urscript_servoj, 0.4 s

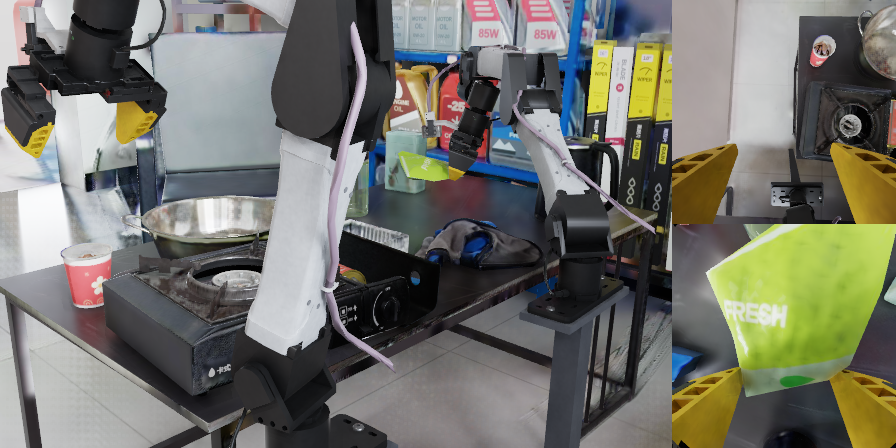R joints -39 145 146 -87 -18 -71, 417 -574 97, 25 21 -95, 55 -84 -4, 86. L joints 13 76 97 -83 6 11, 274 346 303, 48 1 -88, 1 -100 0, 94. Camera -439 720 436, 65 -70 -29, -73 -68 0
servoj([-0.6891, 2.5308, 2.5449, -1.5233, -0.3174, -1.2472]) # right
rq_move(21) # right
servoj([0.2219, 1.3248, 1.6897, -1.4463, 0.1050, 0.1948]) # left
rq_move(0) # left

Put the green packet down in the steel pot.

servoj([-0.6201, 2.1908, 2.1441, -1.3963, -0.3251, -1.1479]) # right
rq_move(133) # right
